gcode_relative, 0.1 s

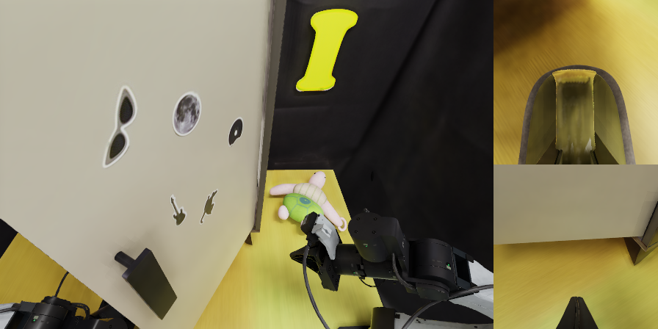R 116 -156 289, 33 76 -56, 87 -48 -13, 0. L 87 193 146, 60 -45 -66, -63 -78 -5, 15. Camera -118 -27 819, 70 -4 -72, -4 -100 2

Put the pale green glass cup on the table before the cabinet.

T1 G91 G1 X-10.5 Y22.1 Z0.3 A1.8 B-2.0 C4.1 S0.0
T2 G91 G1 X-6.5 Y-0.7 Z-18.2 A-0.2 B0.0 C0.2 S0.0
